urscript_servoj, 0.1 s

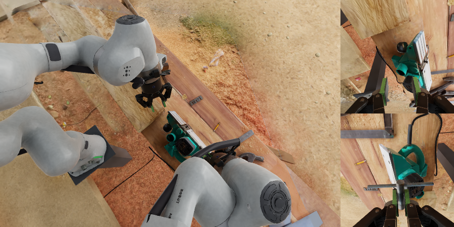R joints -5 -23 31 -150 36 135 96, 386 -82 240, 7 27 -96, -99 11 -4, 13. L joints 4 -24 -10 -149 -27 119 -63, 368 193 251, -10 -31 -94, 96 -29 0, 45. Camera 262 -10 878, 19 22 -96, 76 -64 0
servoj([-0.0941, -0.4094, 0.5389, -2.6200, 0.6367, 2.3507, 1.6779]) # right
rq_move(216) # right
servoj([0.0712, -0.4132, -0.1722, -2.6003, -0.4683, 2.0708, -1.0972]) # left
rq_move(124) # left

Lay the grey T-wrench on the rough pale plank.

servoj([-0.0953, -0.2664, 0.5866, -2.4724, 0.5808, 2.3112, 1.6917]) # right
rq_move(255) # right
servoj([0.0119, -0.3937, -0.3077, -2.5438, -0.6040, 2.1622, -1.4330]) # left
rq_move(123) # left
